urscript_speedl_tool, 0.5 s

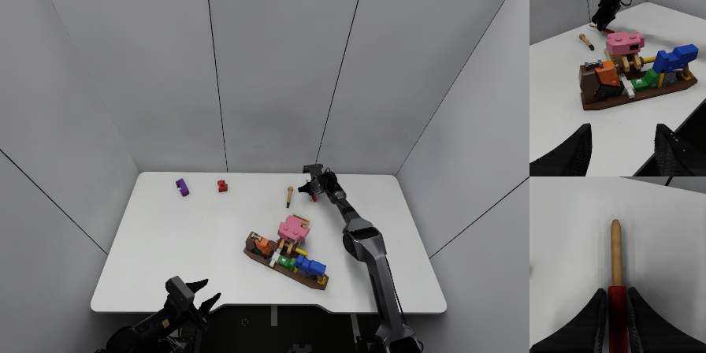R 224 943 708, -6 87 48, 98 -4 20, 12. L -126 750 225, 62 44 65, 73 0 -69, 43. Camera 970, 2 77 63, 100 -2 0

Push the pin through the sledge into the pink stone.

speedl(in_tool([0.002, 0.001, -0.002, 0.00, 0.00, 0.00]), a=5) # right
rq_move(255) # right
speedl(in_tool([0.000, 0.000, 0.000, 0.00, 0.00, 0.00]), a=5) # left
rq_move(146) # left
